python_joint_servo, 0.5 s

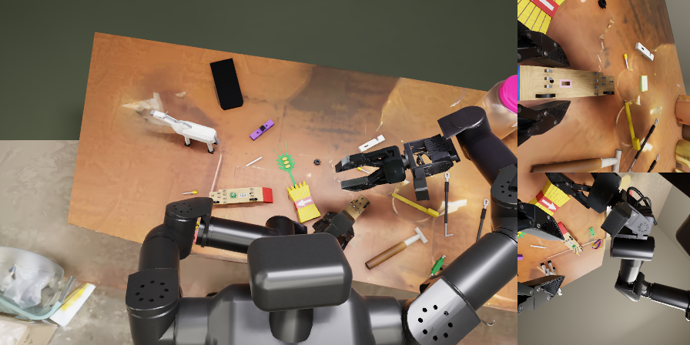R joints -93 -55 124 -62 13 -83 -11, 365 -173 249, -11 93 -34, 48 36 80, 57. L joints -49 10 -103 -100 77 17 58, 286 -211 35, 50 -50 -71, -71 -70 -1, 54. Camera 13 58 1315, 32 -1 -95, -1 -100 1
right.servo_j([-1.616, -0.952, 2.166, -1.087, 0.234, -1.450, -0.196])
right.gripper.move(0.057)
left.servo_j([-0.863, 0.181, -1.802, -1.748, 1.352, 0.300, 1.006])
left.gripper.move(0.054)

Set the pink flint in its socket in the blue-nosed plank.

left.servo_j([-0.890, 0.218, -1.784, -1.868, 1.398, 0.335, 1.084])
left.gripper.move(0.055)
